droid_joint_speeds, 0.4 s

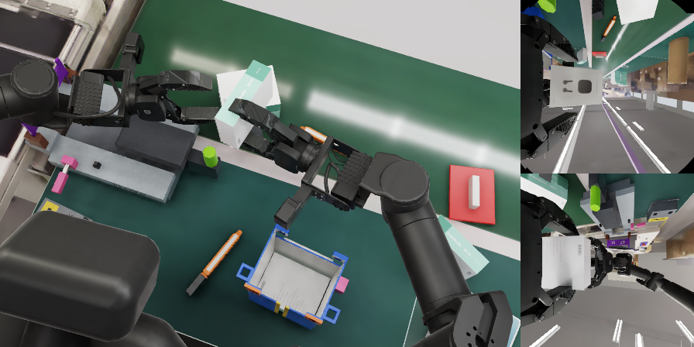R joints -49 -55 61 -92 35 -45 -12, 442 -17 290, 19 98 -4, 1 4 100, 98. L joints 115 124 95 -102 152 25 -19, 467 -4 292, 31 -95 3, 1 3 100, 108. Camera 51 -217 1200, 32 11 -94, 34 -94 0

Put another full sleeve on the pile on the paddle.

[0.00, 0.00, 0.00, 0.00, 0.00, 0.00, 0.00, 0.13, 0.00, 0.01, 0.01, 0.00, 0.00, -0.01, 0.01, 0.00]
